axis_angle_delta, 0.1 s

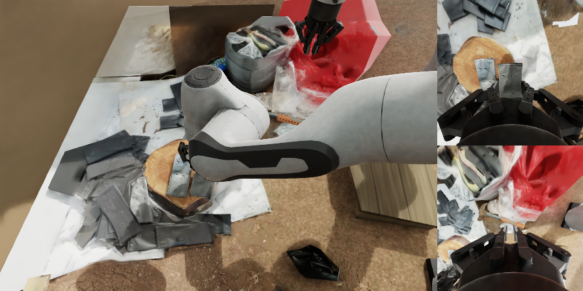R 430 -258 283, 0 0 -100, -99 -17 0, 16. L 684 99 128, 2 2 -100, -100 2 -2, 54. Camera 589 463 806, 9 -54 -83, -99 -16 0

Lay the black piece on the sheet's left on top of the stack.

right position: 0.0 0.0 0.0; rotation: 0.35 0.86 -0.37 0.1; gripper: 1.6
left position: 5.0 -1.4 -0.5; rotation: -0.29 0.28 0.91 4.4; gripper: 4.0
